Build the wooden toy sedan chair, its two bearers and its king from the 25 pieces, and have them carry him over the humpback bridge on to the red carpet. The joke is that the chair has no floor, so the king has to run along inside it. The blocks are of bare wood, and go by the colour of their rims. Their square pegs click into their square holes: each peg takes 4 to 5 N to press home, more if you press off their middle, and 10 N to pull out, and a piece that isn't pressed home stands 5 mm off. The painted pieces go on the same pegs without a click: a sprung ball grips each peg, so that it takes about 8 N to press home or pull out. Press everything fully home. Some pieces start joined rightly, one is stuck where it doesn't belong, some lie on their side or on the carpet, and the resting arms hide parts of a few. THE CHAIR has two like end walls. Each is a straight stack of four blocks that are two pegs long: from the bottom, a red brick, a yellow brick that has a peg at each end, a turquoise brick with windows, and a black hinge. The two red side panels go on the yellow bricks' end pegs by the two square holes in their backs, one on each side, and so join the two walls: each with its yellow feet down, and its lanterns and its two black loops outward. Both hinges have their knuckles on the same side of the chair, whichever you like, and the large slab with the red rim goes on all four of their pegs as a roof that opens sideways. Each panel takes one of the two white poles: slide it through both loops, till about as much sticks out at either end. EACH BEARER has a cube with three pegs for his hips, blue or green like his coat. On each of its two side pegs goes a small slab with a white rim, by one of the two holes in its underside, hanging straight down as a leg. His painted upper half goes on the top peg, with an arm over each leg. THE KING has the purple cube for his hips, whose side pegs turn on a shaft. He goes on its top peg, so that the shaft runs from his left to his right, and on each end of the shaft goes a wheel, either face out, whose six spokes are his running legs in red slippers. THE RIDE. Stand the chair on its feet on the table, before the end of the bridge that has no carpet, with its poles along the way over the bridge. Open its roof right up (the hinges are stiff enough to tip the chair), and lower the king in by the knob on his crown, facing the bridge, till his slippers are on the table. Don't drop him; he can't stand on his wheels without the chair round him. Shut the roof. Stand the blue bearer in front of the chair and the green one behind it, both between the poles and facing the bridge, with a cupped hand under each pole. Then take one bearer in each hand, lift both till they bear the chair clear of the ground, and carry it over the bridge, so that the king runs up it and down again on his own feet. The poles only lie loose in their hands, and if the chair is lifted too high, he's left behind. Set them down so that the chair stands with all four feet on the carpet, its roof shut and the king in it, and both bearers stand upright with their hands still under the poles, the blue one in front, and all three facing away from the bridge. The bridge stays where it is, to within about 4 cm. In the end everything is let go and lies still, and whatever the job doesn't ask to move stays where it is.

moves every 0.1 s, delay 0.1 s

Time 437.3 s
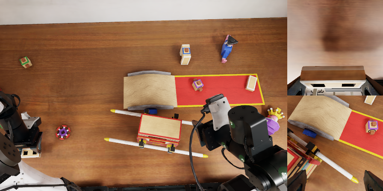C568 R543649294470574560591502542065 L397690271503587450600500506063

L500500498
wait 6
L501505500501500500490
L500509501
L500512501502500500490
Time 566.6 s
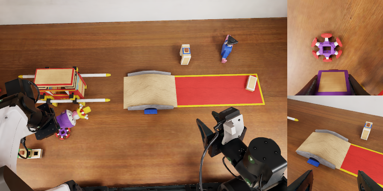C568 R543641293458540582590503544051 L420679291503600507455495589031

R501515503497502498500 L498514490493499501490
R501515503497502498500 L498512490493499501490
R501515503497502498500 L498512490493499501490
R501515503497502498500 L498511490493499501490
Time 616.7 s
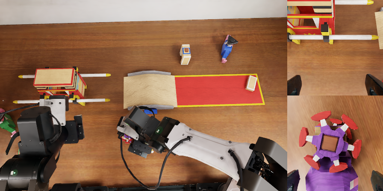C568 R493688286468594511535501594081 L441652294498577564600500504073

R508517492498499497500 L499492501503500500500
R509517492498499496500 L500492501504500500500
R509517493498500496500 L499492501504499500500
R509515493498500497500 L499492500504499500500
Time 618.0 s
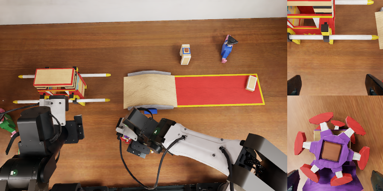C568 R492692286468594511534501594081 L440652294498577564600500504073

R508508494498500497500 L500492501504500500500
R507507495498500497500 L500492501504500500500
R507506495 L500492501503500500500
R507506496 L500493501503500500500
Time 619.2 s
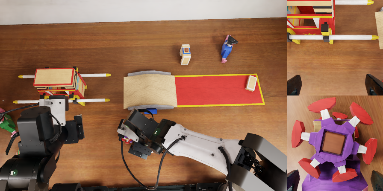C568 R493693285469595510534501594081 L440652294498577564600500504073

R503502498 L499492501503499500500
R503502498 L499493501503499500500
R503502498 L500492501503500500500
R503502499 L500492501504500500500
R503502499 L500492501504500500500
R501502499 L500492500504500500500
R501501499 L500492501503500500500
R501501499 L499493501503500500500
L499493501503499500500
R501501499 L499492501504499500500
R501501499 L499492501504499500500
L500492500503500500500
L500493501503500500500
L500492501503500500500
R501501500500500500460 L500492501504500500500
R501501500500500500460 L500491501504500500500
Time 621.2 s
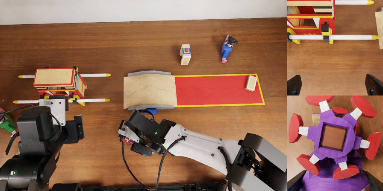C568 R494694285470595509534502594060 L440652294497577564600500504073

L500492501504500500500
L500492501504500500500
L500492501503500500500
L500493501503500500500
L500492501504500500500
L500491500504500500500
L500492501503500500500
L499493501503499500500
L499492501503499500500
L499492501504500500500
L500491501504500500500
L500492501504500500500
L499492501503499500500
R500489501497505502490 L510490500507507501486
R500478503495510503490 L521487500511514503486
R500471506489521507490 L537484497516525505493
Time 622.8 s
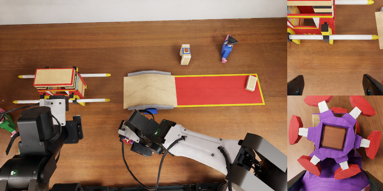C568 R495694284471595507534503594060 L441652293498576565600500502063

R496465513485530511490 L549480494520533506500
R491461520483538515490 L553479489521537506500
R487459521482540516490 L554480486522538506500
R487459519481541516490 L554480481524539505500
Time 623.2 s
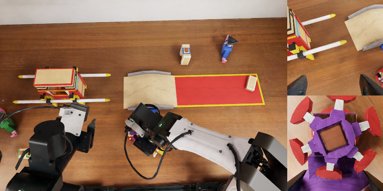C568 R499691284471596498558519579060 L456648292518563576595508471060

R488461518480541516490 L554481477524539505500
R489460518479541515490 L551481473524537504500
R490459518478541515490 L549482472524536503500
R491459519477540514490 L542484474522531502500
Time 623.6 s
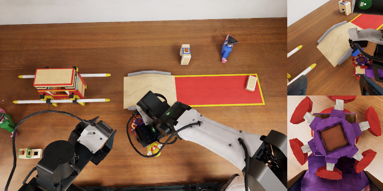C568 R500686286462592491582538543060 L473644285547546575576523439060

R492458519477540514490 L537486476520527501500
R492458520476539514490 L529490484516520500500
R493457520476539514490 L523492491512514499500
R494456520475538513490 L515494496508508499500
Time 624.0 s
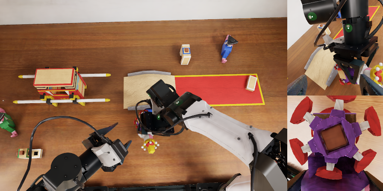C568 R501681289451586485587549496060 L485642280565534568558536427060

R495455520474537513490 L511495497505506499500
R495456520475535513490 L506496497503504499500
R496456520477532512490 L504494497503503499500
R496459517480527511490 L503493497503503499500
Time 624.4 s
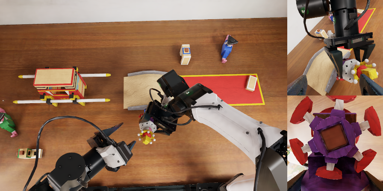C568 R502675292441579482575545451060 L487643280567532567555539426060

R496461516484523511490 L503492497503503499500
R496464514488518510490 L503492497503502498500
R497466513491514509490 L503491496503502498500
R496470512496509507490 L503491497502502498500
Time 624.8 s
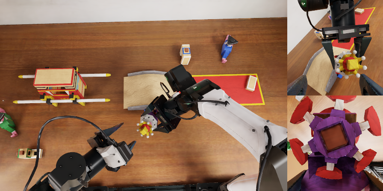C568 R503671294434572481559536428060 L488643280567533566554539426060

R496473512501506507490 L502491498503502498500
R495475511503503506490 L501491498503501498500
R496476511504502506490 L501490498503501497500
R496476511505502506490 L501490498503501497500
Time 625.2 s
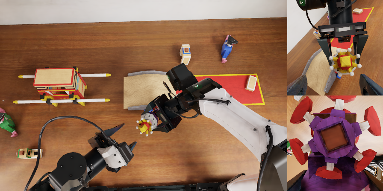C568 R502670294432571481555532423060 L488643280568533566553539425060

R496476512505502505490 L501490498503501497500
R497477512505502505490 L501491498503501498500
R497477512505502505490 L501490498503501498500
R497477511505502505490 L501490498503501498500
R497477511505502505490 L501490498503501497500
R497477511505502505490 L501490498503501497500
R497477511505502505490 L501490498503501498500
R497477511505502505490 L501490498503501498500
R497480509505501505490 L501490498503501497500
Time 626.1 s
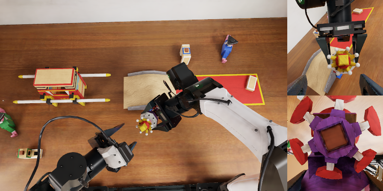C568 R502668295431570482554534423060 L488643280568533566553539425060

R498488505503500503490 L501490498503501497500
R499496502 L501490498503501498500
R499498502 L501490498503501498500
R499498502 L501490498503501498500
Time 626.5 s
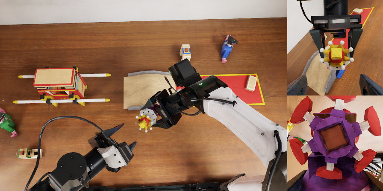C568 R502664296429568485552537423060 L488643280568533566553539425060

R499499502 L501490498503501497500
L501490498503501497500
L501491498503501498500
L509494505502501498500
L516496510501501497500
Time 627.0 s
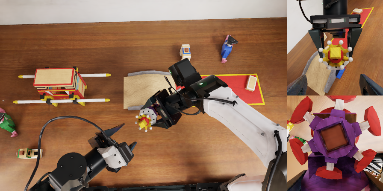C568 R501664296429568485552538424060 L489642280568532566553539425060

L514502509
L512506508
L511502508
L511502508
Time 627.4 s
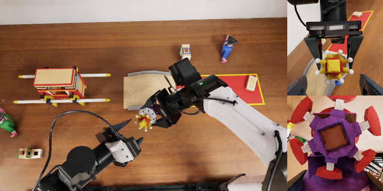C568 R501663297428568485552538424060 L494643283569531565553539424060

L508503506
L507501505
L506499504
L506499504
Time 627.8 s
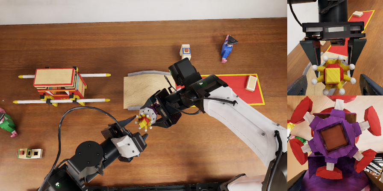C568 R501663297428568485552538424060 L496645286569532565553539424060

L506499503
L505498503
L505498503
L503497502
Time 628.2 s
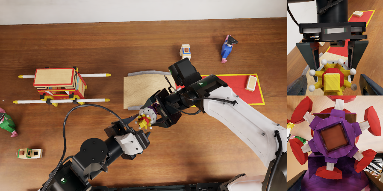C568 R501663297428568485552539424060 L498646288569532565552539424060

L502496500
L501495499
L501494499
L501494499
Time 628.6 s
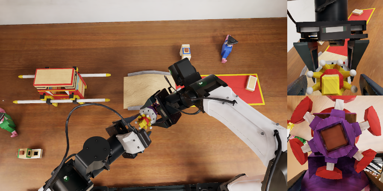C568 R501664297428568485552538424060 L499647288569534564552539424060

L501494499
L501494499
L501494499
L500495499
L500496499
L500497500
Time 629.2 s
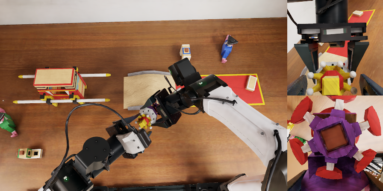C568 R501664297428568485552538424060 L499646288569533564553538424060

L500498500
hold
hold
hold
L500499500500500500460
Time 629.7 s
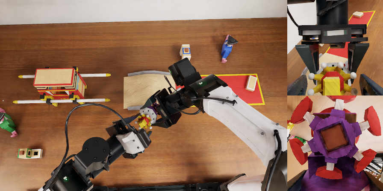C568 R501664297428568485552538424060 L499646288569532565553538424060

L500498500500500500460
L500498500500500500460
L500498500500500500479
L500499499500500500485
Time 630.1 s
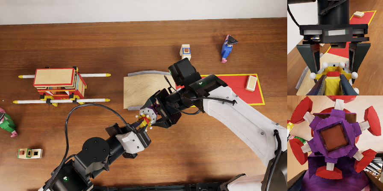C568 R501664297428568485553538424060 L499646288569532565553538425016

L500499499500500500485
L500499499500500500485
hold
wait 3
R501500500500501500534
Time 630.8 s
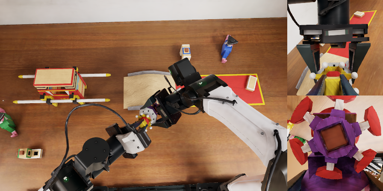C568 R501664297428568485553538424060 L499646288569532565554538425016

R501500500500501500534
R501500500500501500527
L501497501
L501497501
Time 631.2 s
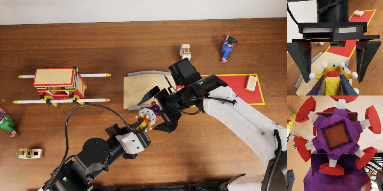C568 R501663297428568485552538424093 L499647288568533565553538425016

L501497501
L501497501
L501497501
L501497501
R501501499 L501497501
R501501499 L501497501
R501501499 L501497501
R501501498 L501497501
R502501498 L501497500
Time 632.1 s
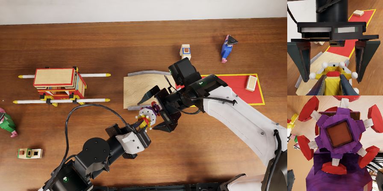C568 R501663297428568485552538424093 L499647288568533565553538424016

R502501498 L501497500
R501501498 L501497500
R501501498 L500497500
R502501498 L500497500
R502502498 L500497500
R501501498 L500497500
R505498499 L500497500
R509495500 L500497500
R514489501 L500497500
R515483502 L500497500
R514477505504498502500 L500497500
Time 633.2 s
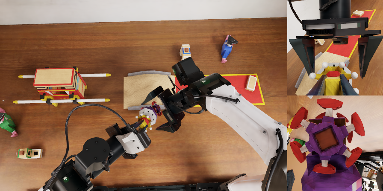C568 R505663297429569484551534421093 L499647288569533565553538424016

R514474505505497502500 L500497500
R513476505505497502500 L500497500
R512478504506497503500 L500497500
R506484503506497503500 L500498501
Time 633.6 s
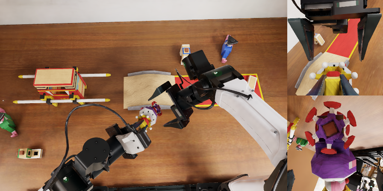C568 R510658298429569484550534421093 L499646288569533565553538424016

R502488501505497502500
R499491499503497502500
R499492499503497502500
R499493499503498502500
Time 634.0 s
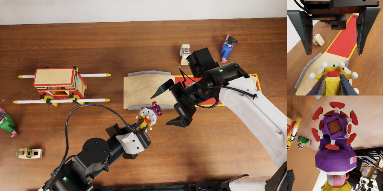C568 R511656299429568485551536422093 L499646288569533565553538424016

R499493500502498501500
R500493499
R499493499
R499494500
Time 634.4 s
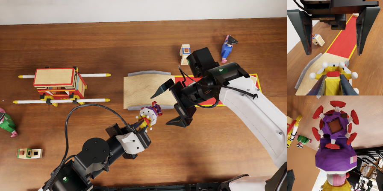C568 R511656299428568485551537422093 L499646288569532565553538424016

R499495499
R499495499
R499495499
R500495499
R499495499
R499495499
R499495499
R499495499
R499495499
R500491507507495503500 L494491494
R501487514512492504500 L488482489499499500490
R491490527523486507500 L476468481499497499490
R479499535530481509500 L468457478498494497490
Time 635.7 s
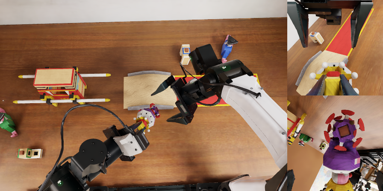C568 R511653302427567488553544427093 L496644285568535564552537423016

R470506537534477509500 L457453479496489496490
R466508533535476509500 L450454481493484496490
R460506528537475509500 L444460487490478495490
R458505525537474509500 L441468491488475495490
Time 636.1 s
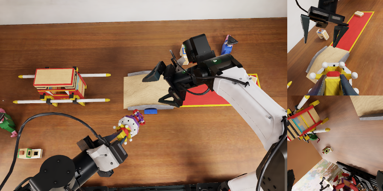C568 R504654317421562499557572460093 L483628276564538567559532426016

R457505521537475508500 L450479496489477495490
R456505520538475508500 L463486496490483496490
R455504516538476508492 L479494494491491496490
R454504514539477508492 L488498494491496497490
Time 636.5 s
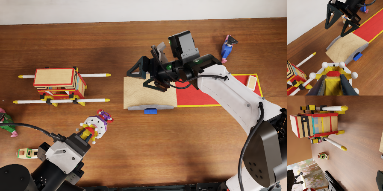C568 R490655328415552505552585506091 L463620275541544580581523445016

R454504510539478508500 L493501495492500498490
R454504507538478507500 L493501497493501498490
R454504504539479507500 L493498498494502497490
R454504502540480508500 L493494500496503497490
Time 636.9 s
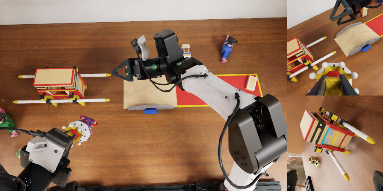C568 R476654335409540507538577551086 L454620274528554579590515458016

R455504498540481508500 L478492507495497497490
R455505495540481508500 L462492512493491498490
R456505491539483508500 L446500521488483499490
R458506489539484509500 L438510526483477497490
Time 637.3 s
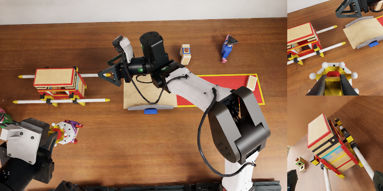C568 R463652337404526505518550585086 L443618276519562576595508471016

R462507486534486508500 L441523530481474495490
R467508486529488506500 L445533531480472492490
R472508487523491505500 L458535528483477492490
R475507489519493504500 L468536524486481492490
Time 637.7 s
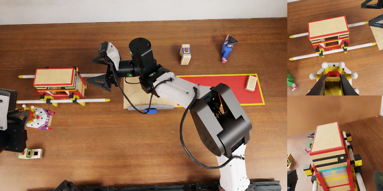C568 R452651334401514500502518598086 L423621289504571570599506489016

R480508491512495502500 L481532516490487494490
R483509493506497500500 L491528510492492495490
R487508494503498500500 L498526503493495495490
R489507495 L500524501494497495490
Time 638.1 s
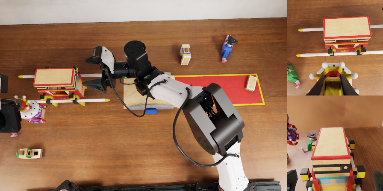C568 R448650333401511497498506600086 L415625297497575566600503501016

R490508496 L502522498494497495490
R491510496 L504520497494498495490
R491509496 L504519497494499495490
R491509496 L504519497495499496490
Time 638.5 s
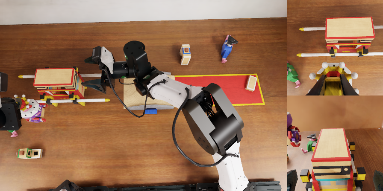C568 R448650333401511497498505600086 L414627298496575566600503503016

R491509496 L504518496495499496490
R491509496 L505518496495499496490
R491509496 L505518496495500496490
R493508496 L505518496495500496490
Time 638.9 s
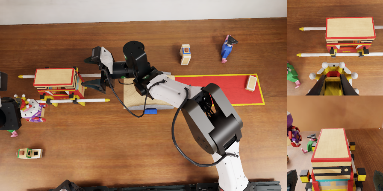C568 R447651332401511497497505600086 L414627298496576565600503503016

R496505498 L505518496495500496490
R498501501 L505518496495500496490
R499500502 L505518496495500496490
R499500502 L505514496496500497490
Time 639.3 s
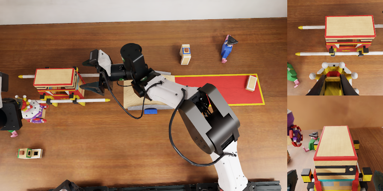C568 R446652331401511495496505600086 L414628298497577564600501503016

R500501502 L503508497497499498490
R500501502 L502504498
L501503498
L501503498
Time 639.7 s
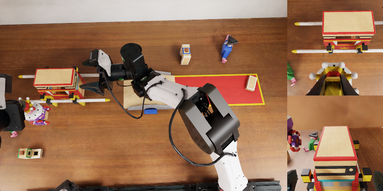C568 R446652331401511495496505600086 L415630297498578563600500503016

L501503498
L501503498
L501503498
L502503498
L502502499
L501502499
hold
